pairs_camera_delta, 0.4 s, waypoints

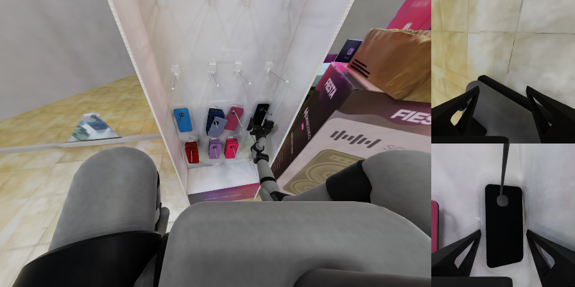R 259 -142 729, 3 -91 41, 99 8 11, 88. L -293 662 570, -15 94 31, -31 -34 89, 89. Base. Camera 168, 0 -69 -72

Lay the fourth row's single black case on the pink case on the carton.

R: position x=-6 y=-9 z=+3 rotation rx=+0.9 ry=-1.6 rz=-2.2 grip=+2 | L: position x=+1 y=+0 z=+1 rotation rx=+0.1 ry=-0.1 rz=+0.1 | base forward=+0 left=+0 turn_left=+0.1
